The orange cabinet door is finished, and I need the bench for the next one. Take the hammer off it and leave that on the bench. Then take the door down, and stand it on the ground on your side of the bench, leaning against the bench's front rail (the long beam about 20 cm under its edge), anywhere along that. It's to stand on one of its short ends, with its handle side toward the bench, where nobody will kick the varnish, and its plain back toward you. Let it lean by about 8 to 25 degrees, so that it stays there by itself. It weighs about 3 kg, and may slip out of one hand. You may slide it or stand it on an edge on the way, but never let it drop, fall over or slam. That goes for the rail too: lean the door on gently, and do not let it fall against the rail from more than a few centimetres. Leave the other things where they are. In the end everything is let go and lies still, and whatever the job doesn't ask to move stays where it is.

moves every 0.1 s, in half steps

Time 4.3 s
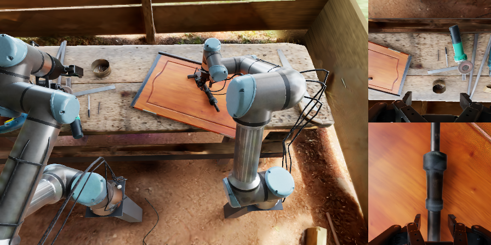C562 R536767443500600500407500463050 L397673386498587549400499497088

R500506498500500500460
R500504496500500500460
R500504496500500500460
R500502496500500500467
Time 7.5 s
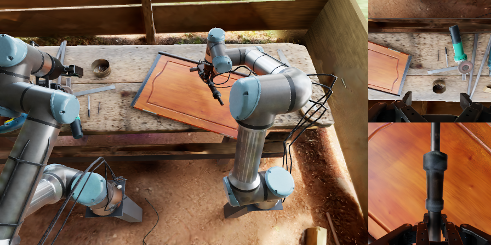C562 R540756447500600500408500461025 L397673386498587549400499497088

R550500583500472500490
R568498607500464500490
R586500625500456500490
R603500641498450500490
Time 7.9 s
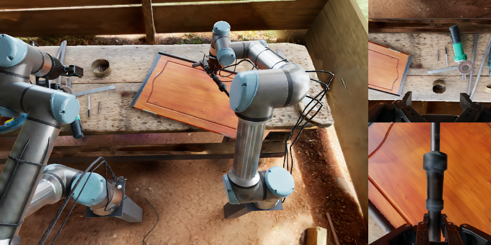C562 R547755459500600500414500449025 L397673386498587549400499497088

R618502648498446500490
R632504654498442500490
R646506653498438500490
R656508650500436498490
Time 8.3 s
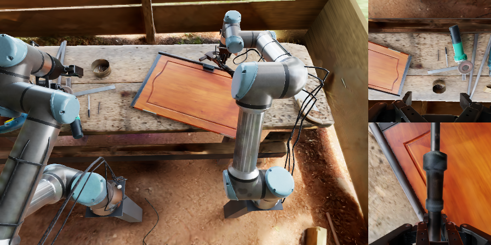C562 R562755478500600500428500430025 L397673386498587549400499497088

R663512643500436498490
R668514633500438498490
R669516619498440498490
R664518607498442500490
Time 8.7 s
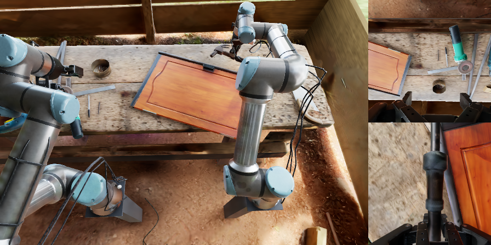C562 R581755494500600501449501414025 L397673386498587549400499497088

R656518592498446500490
R643518576498452500490
R625518561498458500490
R600516546498466500490
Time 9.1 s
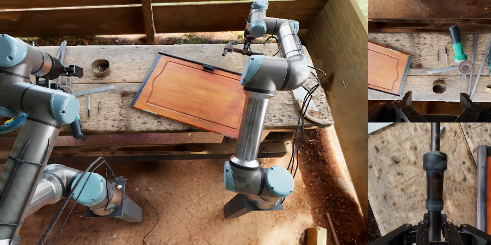C562 R599757505501600500468500405025 L397673386498587549400499497088

R573514531498476500490
R548512519498484500490
R527510509500492500490
R516508504
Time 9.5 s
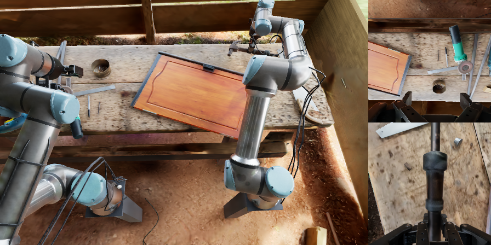C562 R606757508501600500476500403025 L397673386498587549400499497088

R508508501
R504508500
R502508498
R500508498
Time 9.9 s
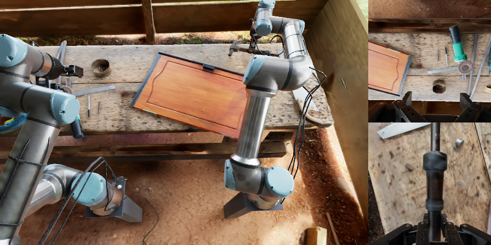C562 R606758508501600501476501403025 L397673386498587549400499497088

R500506498
R500504498
hold
hold
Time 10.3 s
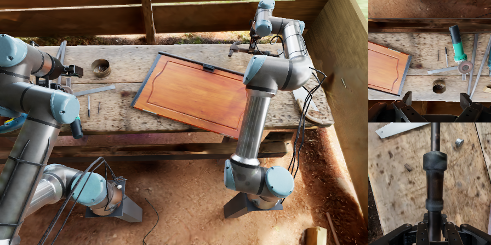C562 R607758508500600500476500403025 L397673386498587549400499497088

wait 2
R500508500
R500516500
R500528502
R500538502
R500544500
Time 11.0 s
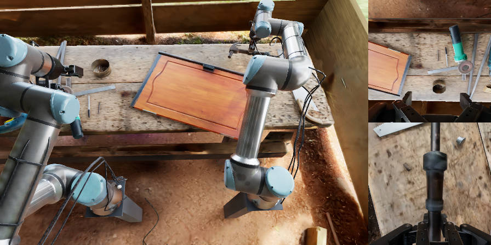C562 R607761508500600500476500403025 L397673386498587549400499497088

R500548500
R500548500
R500546500
R500542500
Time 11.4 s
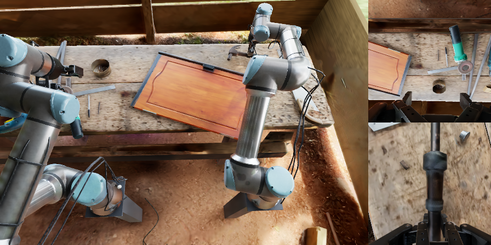C562 R607767508500600500476500403025 L397673386498587549400499497088

R500536500
R500528500
R500520500
R500514500500500500540
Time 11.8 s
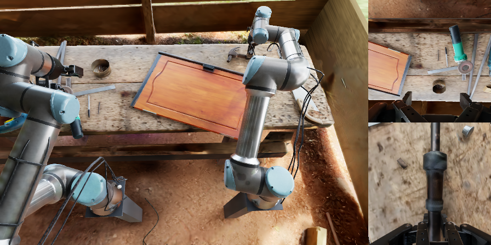C562 R607771508500600500476500403025 L397673386498587549400499497088

R500508500500500500540
R500506500500500500540
R500502500500500500540
R498488500498500500538
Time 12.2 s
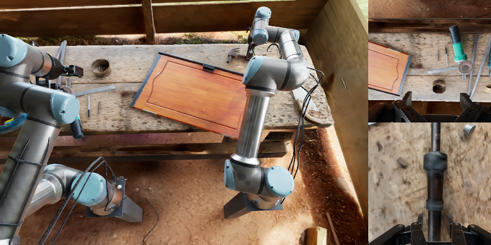C562 R607771508501600500476501403051 L397673386498587549400499497088

R498476500498500500523
R499448488498498500508
R502424478
R503424470500480500500
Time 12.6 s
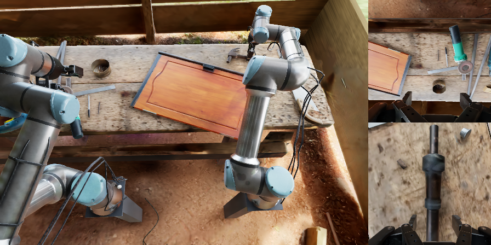C562 R606767507500600499477500403066 L397673386498587549400499497088

R504430464502464500500
R506450462500450500500
R504462460500440500500
R504472462500436500500
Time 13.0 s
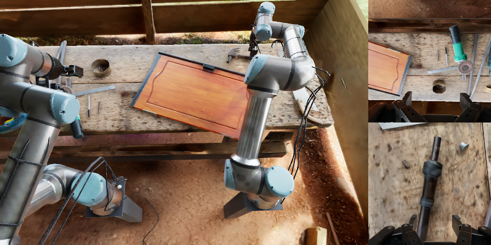C562 R607761502500600499495499400066 L397673386498587549400499497088

R504476460502432500500
R504480458502432500500
R504484456502432500500
R505486454502432500500
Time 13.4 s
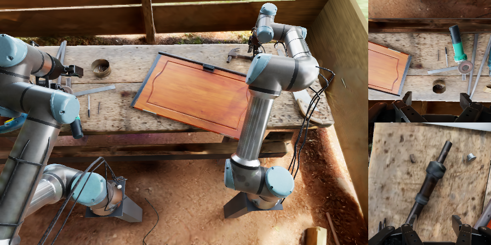C562 R608760497500600500523500403066 L397673386498587549400499497088

R505486452500434500500
R505488452500434500500
R507488450500436500500
R507490452500438500500
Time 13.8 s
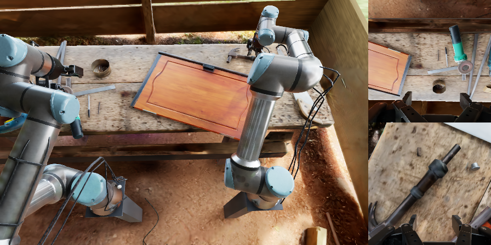C562 R608759491500600500548500413066 L397673386498587549400499497088

R507492454502440500500
R504492462502452500500
R503494466502454500500
R503494468502458500500
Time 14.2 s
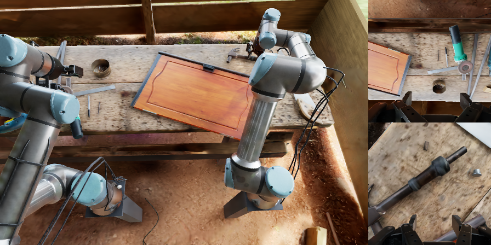C562 R609759487500600500567500425066 L397673386498587549400499497088

R503494470500460500500
R502494476500468498500
R502494478500470498500
R502496480500470498500
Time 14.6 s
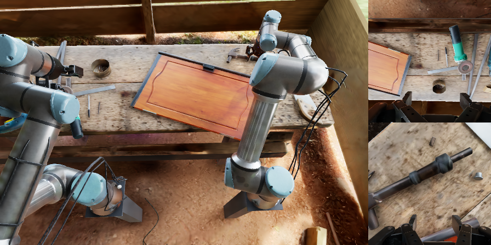C562 R609759483500600500577500436066 L397673386498587549400499497088

R504496480500470500500
R504496480502470500500
R504494484502476500500
R502496484502476500500
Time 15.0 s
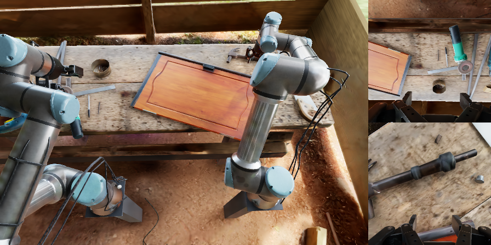C562 R609760481500600500584500446066 L397673386498587549400499497088

R501496486500476500500
R501496486500476500500
R501496488500478500500
R501496488500480500500
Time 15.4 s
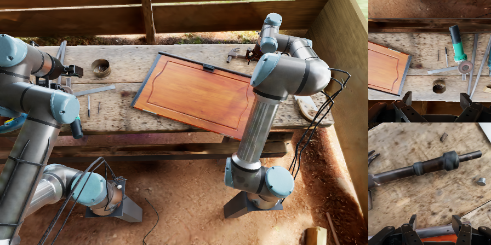C562 R609760479500600500589500454066 L397673386498587549400499497088

R501496490502480500500
R501496492502484500500
R501496492502488500500
R501496494500490500500
